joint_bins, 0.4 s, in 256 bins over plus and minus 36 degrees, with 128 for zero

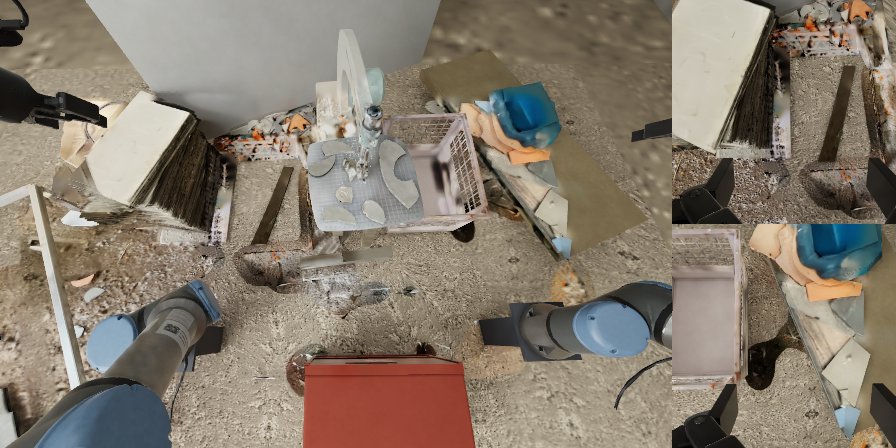R joints -73 -55 -113 -77 81 14, 375 -616 687, 45 -2 -89, 0 -100 3, 87. L joints -61 -60 -103 -85 78 26, 396 554 727, 42 -1 -91, 0 -100 2, 88. Camera 1 74 1143, 38 -2 -92, -3 -100 1

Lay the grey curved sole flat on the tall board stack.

128 128 128 128 128 128 253 57 104 156 122 165 68 255
